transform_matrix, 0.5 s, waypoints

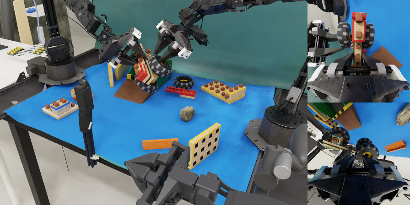R -15 -44 220, -28 56 -78, -43 -80 -42, 24. L -19 23 190, 38 -66 -64, -31 56 -77, 31. Camera -777 -448 546, 75 42 -51, 49 -87 0
right matrix: 0.858 -0.433 -0.277 -0.015 -0.224 -0.800 0.557 -0.044 -0.462 -0.416 -0.783 0.220; gripper: 0.024
left matrix: -0.868 -0.314 0.384 -0.019 -0.496 0.560 -0.664 0.023 -0.007 -0.767 -0.642 0.190; gripper: 0.031

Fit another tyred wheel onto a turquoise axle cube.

right matrix: 0.857 -0.432 -0.281 -0.016 -0.222 -0.802 0.555 -0.041 -0.465 -0.413 -0.783 0.216; gripper: 0.000
left matrix: -0.868 -0.314 0.384 -0.019 -0.496 0.559 -0.664 0.023 -0.006 -0.767 -0.642 0.190; gripper: 0.000
